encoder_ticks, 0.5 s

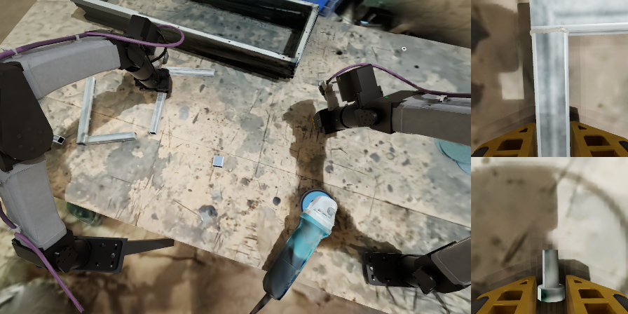R joints 23 110 63 -16 2 5, 396 -235 13, 42 15 -89, 31 -95 -2, 17. L joints -17 132 102 -42 -5 -13, 498 269 19, 33 0 -94, -3 -100 -1, 19. Camera 64 2 577, 34 3 -94, 4 -100 -2
2313,3304,2768,1861,2066,2109,17,1860,3552,3213,1572,1987,1895,19

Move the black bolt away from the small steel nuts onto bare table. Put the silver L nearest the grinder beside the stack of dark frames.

2313,3301,2768,1859,2078,2110,0,1858,3555,3219,1568,1995,1895,0
